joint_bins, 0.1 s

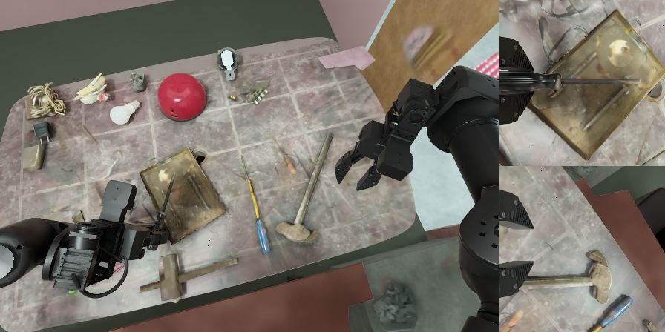R joints -95 -56 129 -37 -39 -76 94, 405 -450 119, -26 20 -95, 60 80 0, 42. L joints -88 43 -95 -110 147 44 65, 402 52 90, 18 -12 -98, -46 -89 3, 25. Camera 275 -156 774, 33 -8 -94, -24 -97 0

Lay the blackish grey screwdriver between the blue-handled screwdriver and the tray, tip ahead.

128 128 128 128 128 128 128 102 132 121 130 129 132 117 137 0
